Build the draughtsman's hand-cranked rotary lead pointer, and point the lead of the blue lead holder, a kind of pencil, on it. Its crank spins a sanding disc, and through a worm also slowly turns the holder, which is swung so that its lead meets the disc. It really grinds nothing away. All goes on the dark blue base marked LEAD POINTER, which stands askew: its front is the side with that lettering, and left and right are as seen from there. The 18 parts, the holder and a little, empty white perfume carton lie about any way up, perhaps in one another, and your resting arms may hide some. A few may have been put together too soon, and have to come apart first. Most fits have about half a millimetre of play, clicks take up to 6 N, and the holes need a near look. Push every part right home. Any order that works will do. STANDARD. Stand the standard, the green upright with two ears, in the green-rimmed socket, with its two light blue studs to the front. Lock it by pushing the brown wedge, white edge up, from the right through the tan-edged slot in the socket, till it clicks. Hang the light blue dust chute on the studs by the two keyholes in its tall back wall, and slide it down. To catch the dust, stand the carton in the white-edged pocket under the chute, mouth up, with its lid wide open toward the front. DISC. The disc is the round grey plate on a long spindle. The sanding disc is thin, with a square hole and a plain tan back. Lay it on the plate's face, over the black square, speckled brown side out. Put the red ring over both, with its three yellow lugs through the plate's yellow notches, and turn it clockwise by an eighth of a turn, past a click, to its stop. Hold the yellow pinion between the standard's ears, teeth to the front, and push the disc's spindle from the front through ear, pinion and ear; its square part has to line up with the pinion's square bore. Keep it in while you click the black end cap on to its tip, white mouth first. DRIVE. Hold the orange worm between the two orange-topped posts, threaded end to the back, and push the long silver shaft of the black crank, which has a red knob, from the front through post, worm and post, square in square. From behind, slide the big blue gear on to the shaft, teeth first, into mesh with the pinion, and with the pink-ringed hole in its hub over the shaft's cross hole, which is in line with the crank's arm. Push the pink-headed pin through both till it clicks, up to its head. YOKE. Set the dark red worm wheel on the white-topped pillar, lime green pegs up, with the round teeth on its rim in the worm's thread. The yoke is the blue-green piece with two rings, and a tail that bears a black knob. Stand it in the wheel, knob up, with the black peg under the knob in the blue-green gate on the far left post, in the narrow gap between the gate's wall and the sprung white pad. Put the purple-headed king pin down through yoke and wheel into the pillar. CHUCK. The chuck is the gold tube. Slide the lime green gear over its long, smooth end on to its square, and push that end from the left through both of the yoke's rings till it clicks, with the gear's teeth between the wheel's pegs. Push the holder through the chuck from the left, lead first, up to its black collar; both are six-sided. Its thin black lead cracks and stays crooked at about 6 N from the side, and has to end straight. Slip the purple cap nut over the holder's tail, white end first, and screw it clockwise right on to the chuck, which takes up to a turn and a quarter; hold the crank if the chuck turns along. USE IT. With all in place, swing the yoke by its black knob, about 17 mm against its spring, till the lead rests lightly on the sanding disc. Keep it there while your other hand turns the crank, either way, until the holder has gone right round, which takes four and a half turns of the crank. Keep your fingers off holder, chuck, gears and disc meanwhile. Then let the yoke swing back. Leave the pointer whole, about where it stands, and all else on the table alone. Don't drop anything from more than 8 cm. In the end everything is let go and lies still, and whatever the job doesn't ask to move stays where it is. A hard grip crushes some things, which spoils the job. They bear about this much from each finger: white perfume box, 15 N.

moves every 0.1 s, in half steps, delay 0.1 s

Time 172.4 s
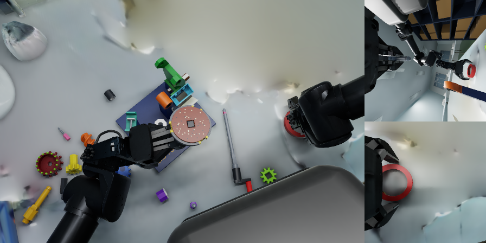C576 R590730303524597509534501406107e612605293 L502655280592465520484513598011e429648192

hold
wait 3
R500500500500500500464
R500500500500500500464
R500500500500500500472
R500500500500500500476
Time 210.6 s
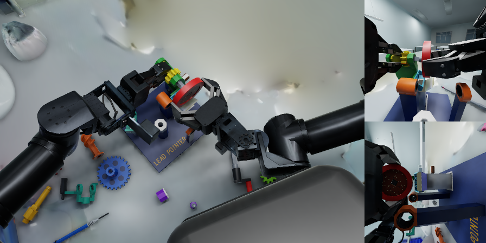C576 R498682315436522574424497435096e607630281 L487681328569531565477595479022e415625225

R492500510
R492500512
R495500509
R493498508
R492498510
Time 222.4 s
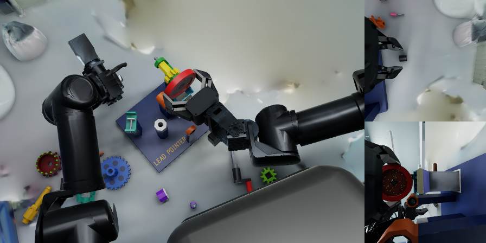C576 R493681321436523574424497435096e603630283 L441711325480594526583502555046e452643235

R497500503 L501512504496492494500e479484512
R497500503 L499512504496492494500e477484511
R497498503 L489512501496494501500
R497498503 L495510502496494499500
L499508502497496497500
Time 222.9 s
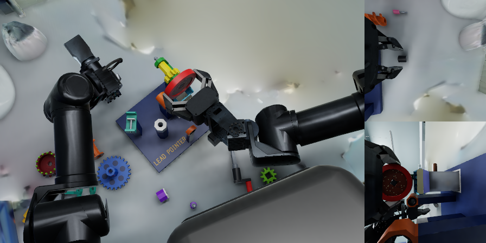C576 R493681321436523574424497435096e603630283 L440714325482596522579501561046e450640237

R497500503 L501506504499496496500e485488507
R497500503 L501506504499494496500e480486508
R497498503 L492506499
R497498503
R497500503 L501498503
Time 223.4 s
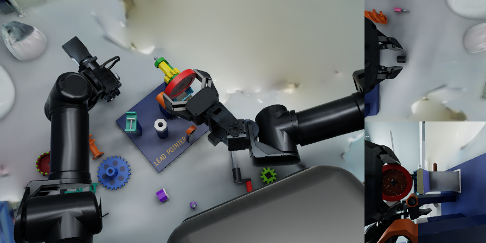C576 R493681321436523574424497435096e603630283 L440716325484597519577500564046e447638239

R497500503
R497498503
R497498503
hold
R497500503
L501502503
R497498503 L499508504
R497498503 L497512501
L500512500
L501512503
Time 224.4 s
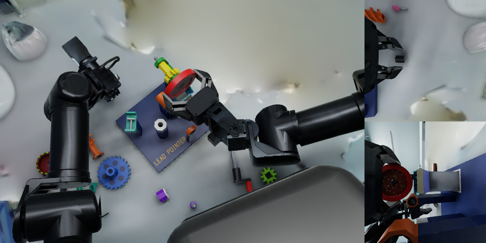C576 R493681321436523574424497435096e603630283 L440717326484597520577500564046e447637240

R497500503 L503512503e489486509
L501510503e487486508
R497498503 L488512498498502506500
L494512498
L500512500
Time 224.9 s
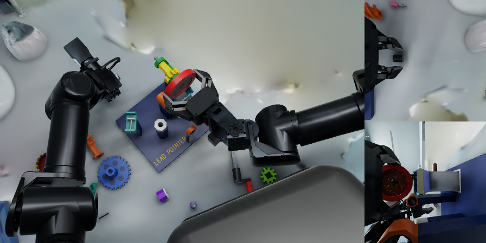C576 R493681321436523574424497435096e603630283 L439720327484597520577500564046e446634241

L501512503
L501512503
L499510502
L502510501
L502512501e497484514
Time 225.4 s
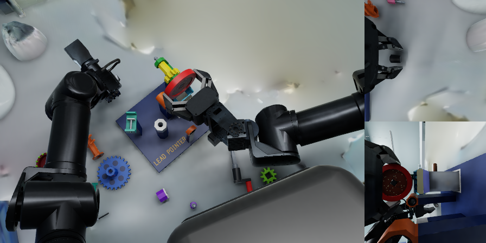C576 R493681321436523574424497435096e603630283 L439723327484597520577500564046e447633244

L501512503e499482515
L486512497498504506500
L494510500
L504506501
hold
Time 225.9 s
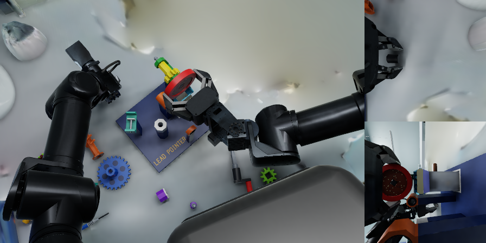C576 R493681321436523574424497435096e603630283 L438725328484597520577500563046e447630246

hold
hold
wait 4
L500500500500500500460
L498500499500500500460
L498500499500500500466
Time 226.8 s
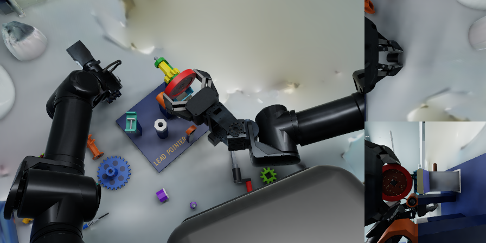C576 R493681321436523574424497435096e603630283 L439725328484597520577500563030e447630247

L500500500500500500476
L500500500500500500476
L500500500500500500476
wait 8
L502478501
L504454501
L523436518513500486490
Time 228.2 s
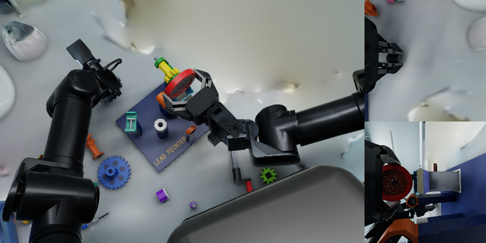C576 R493681321436523574424497435096e603630283 L439722327483597519577501563025e446631245

L543428529524500474490
L548432531524498472490
L550438532524498472490
L552438533525498470490
L550438532525498470490e485512476
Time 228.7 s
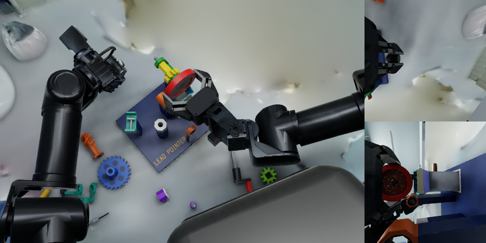C576 R493681321436523574424497435096e603630283 L451705335504593537574472561025e441637236

L550438532525498470490e486510478
L547440531525498475490
L551440530524498472490
L553438531525498470490
L543456517518498479490
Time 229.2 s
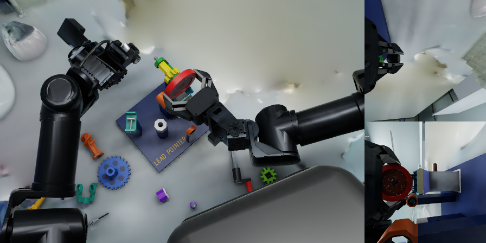C576 R493681321436523574424497435096e603630283 L464689344526578557561441552025e440640232

L532478500510500489490e491506484
L523488493506500494490e484502484
L515494493503502499490
L515492494503500497490
L512494496
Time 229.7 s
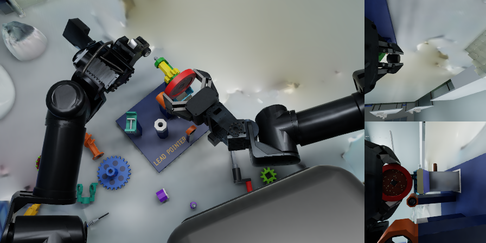C576 R493681321436523574424497435096e603630283 L471683345533570563555432548025e439642229

L510494495501500496490
L510492497e487496495
L509492499503500497490e485496495
L507494498
L505496498
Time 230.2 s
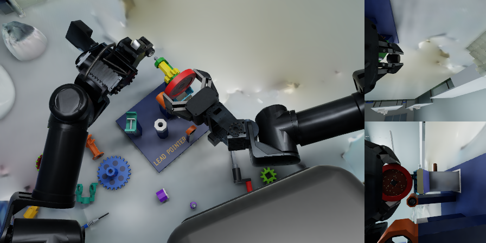C576 R493681321436523574424497435096e603630283 L474681344534568565554429546025e438642227

hold
hold
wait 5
L501500498
L501500496499500497490
L504500493
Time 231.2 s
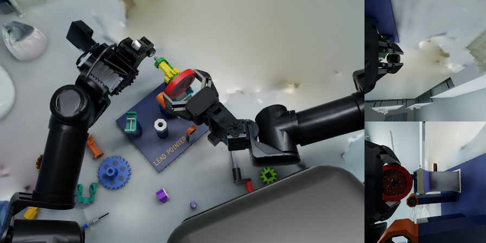C576 R493681321436523574424497435096e603630283 L475681344535568564553429546025e438642227

L505500491
L505500491e487498494
L501498496e484494497
L504500495
L508496494
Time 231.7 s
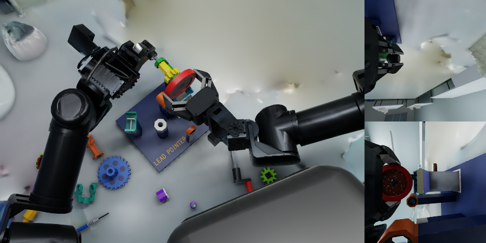C576 R493681321436523574424497435096e603630283 L476681342535568564553429547025e436642225

L509500492
L504502495
L504500495
L504498493
L507498492e489498494
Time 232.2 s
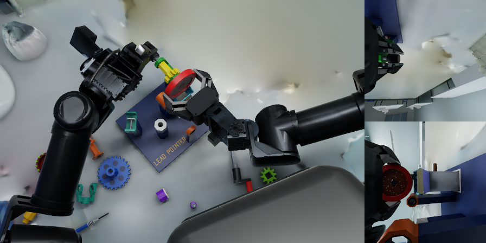C576 R493681321436523574424497435096e603630283 L477681340535568564553429547025e436643224

R497500503 L508498494e488496498
R499500504 L506498494
R499500504 L510498491
R499498504 L512500489
R499498504 L508498494
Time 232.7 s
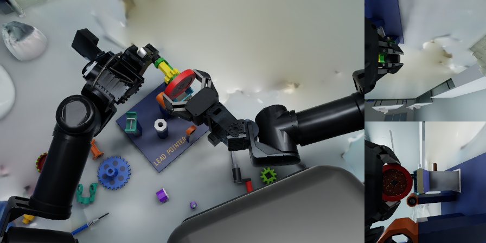C576 R493681321436523573424497435096e603630283 L478681339535568564553429547025e435643223

R499498504 L508500496
R499498504 L510500495500504500490
R499498504 L513502494
R499498504 L515502493
R498498506 L515502493
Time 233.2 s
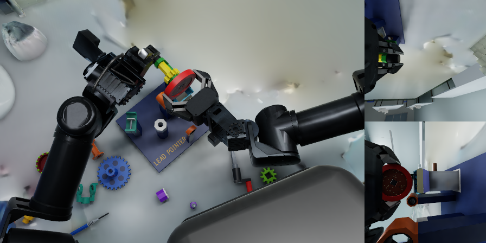C576 R493681321436523573424497435096e603630283 L478681338534568564553429547025e435643222

R498498506 L515502494e495496502
R498498506 L515502494e494494504
R498498506 L515502494
R498498506 L515502494
R498498506 L515502494
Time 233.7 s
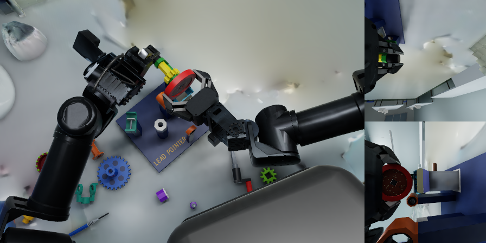C576 R493681321436523573424497435096e603630283 L478681338534568564553429547025e434643222

R498498506 L515502494
R498498506 L515502494
R498498506 L517504493
R498498506 L518504489
R498498506 L518504491
R498498506 L518504491498506499490
R498498506 L518504491498506499490
R498498506 L518504491499506497490
R498498506 L518504491
